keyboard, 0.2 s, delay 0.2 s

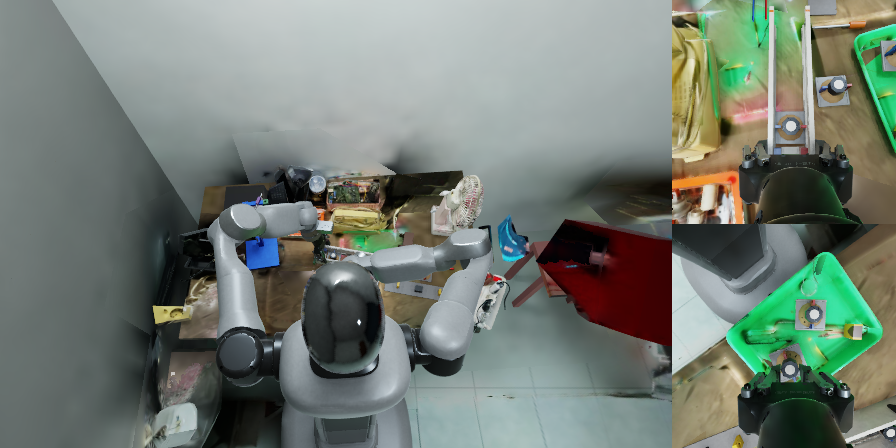R 34 1445 483, 0 100 0, -83 0 56, 28. L -65 1476 692, 26 96 -5, -20 0 -98, 65. Camera 1502, -2 87 49, 100 2 0

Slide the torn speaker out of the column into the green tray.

R> f5 x28 L> x41
